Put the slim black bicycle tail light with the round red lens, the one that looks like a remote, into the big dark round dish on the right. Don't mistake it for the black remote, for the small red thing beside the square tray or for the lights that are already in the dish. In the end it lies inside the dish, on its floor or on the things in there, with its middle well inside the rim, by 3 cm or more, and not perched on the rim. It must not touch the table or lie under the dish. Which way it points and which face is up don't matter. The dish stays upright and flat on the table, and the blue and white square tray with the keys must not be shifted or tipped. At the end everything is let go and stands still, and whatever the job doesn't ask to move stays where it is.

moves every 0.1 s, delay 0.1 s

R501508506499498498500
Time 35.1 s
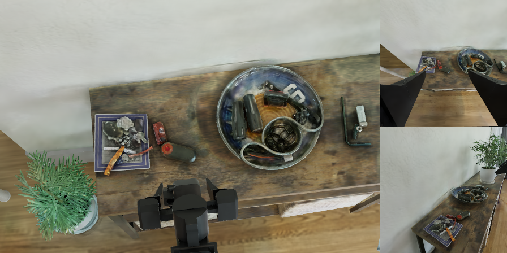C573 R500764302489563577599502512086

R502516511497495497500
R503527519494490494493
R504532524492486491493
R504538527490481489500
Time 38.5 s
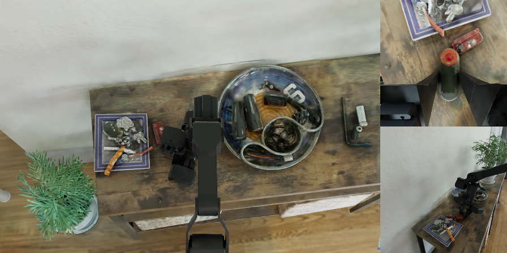C573 R496838336462592507525502597035

R500500500500500500467
R500501500500500500467
R502492499
R504482500
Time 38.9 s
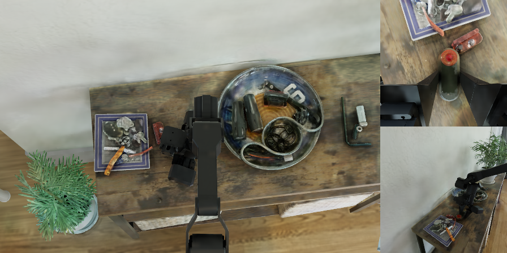C573 R496838336462592507525502597034

R515473505500508499490
R524469509500517498490
R532473513500527498490
R535479514500533498490
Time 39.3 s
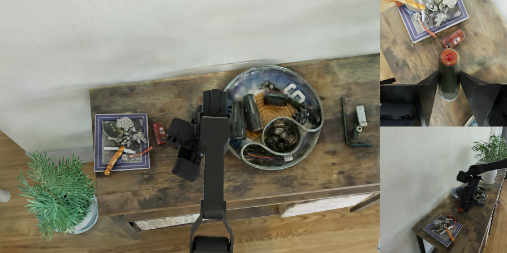C573 R502828338466593512540503592034

R536484515501536498490
R536487515502536499490
R536491516504536501490
R536492516505536502490
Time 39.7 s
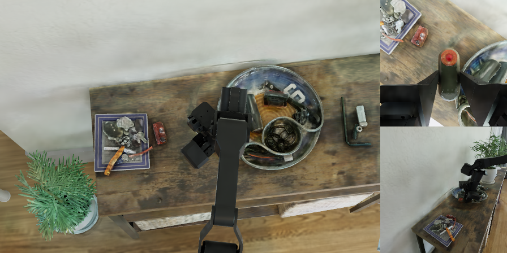C573 R516822344478594527578500562034

R536495516505531503490
R536496516505528504490
R531498515504520503490
R528501514503514502490
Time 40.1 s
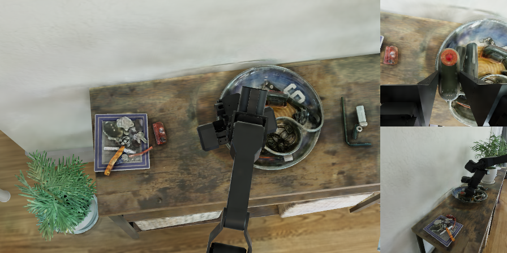C573 R530821350489591540597501524034

R520504511502506501490
R515507509
R508507506
R504506504
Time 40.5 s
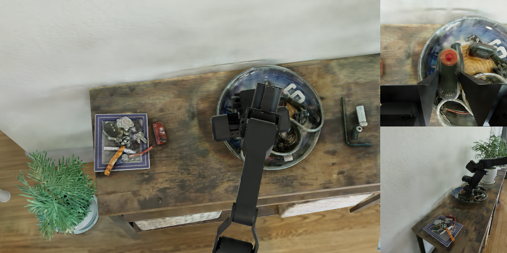C573 R538823355492590542599501515034

R501504502
R500502502
hold
hold
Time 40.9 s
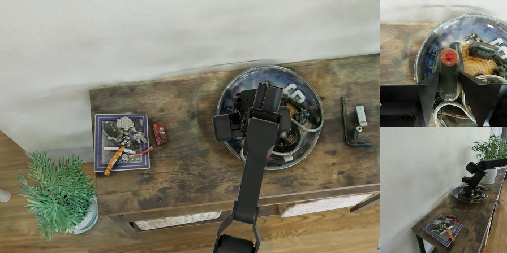C573 R538825355492590542599501516034

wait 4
R500499500500500500523
R500500500500500500523
R500500500500500500521
hold
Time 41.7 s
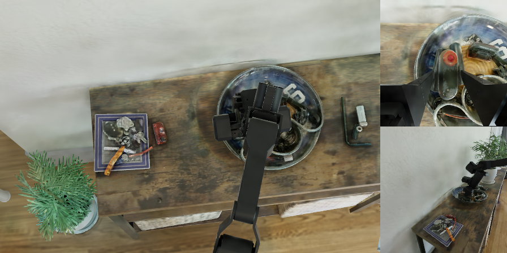C573 R538825355492590543599501516056

R501494497
R501488495
R502473489
R502462484
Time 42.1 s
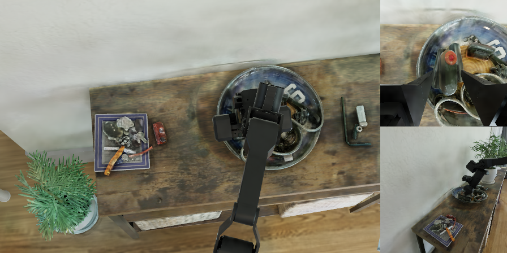C573 R538822354492590542599501516055

R502461483
R502467485
R501478489
R501484492
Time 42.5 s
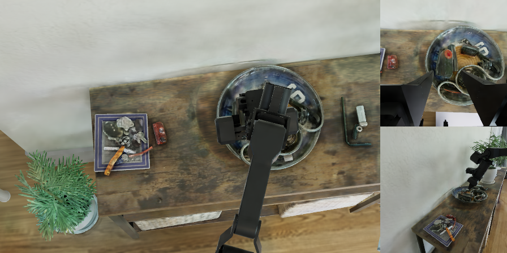C573 R539807348492590543599501516055

R501493497
R500498499
hold
hold
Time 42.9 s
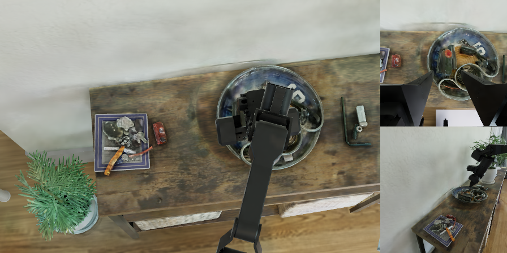C573 R539804347492590543599501516055

hold
hold
hold
hold
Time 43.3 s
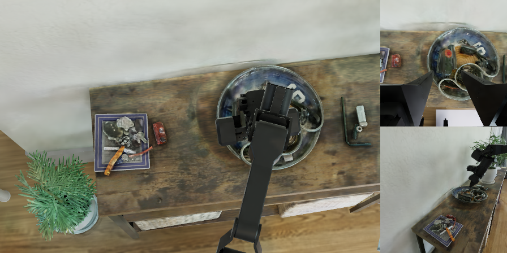C573 R539804347492590543599501516055

hold
hold
hold
hold
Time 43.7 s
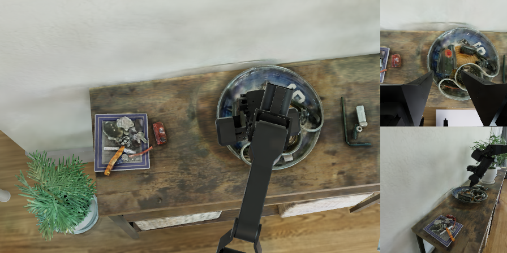C573 R539805347492590543599501516055

hold
hold
hold
hold
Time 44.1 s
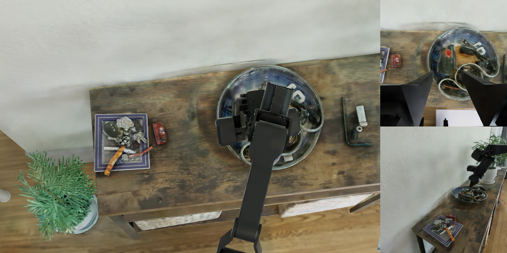C573 R539805347492590543599501516055

done
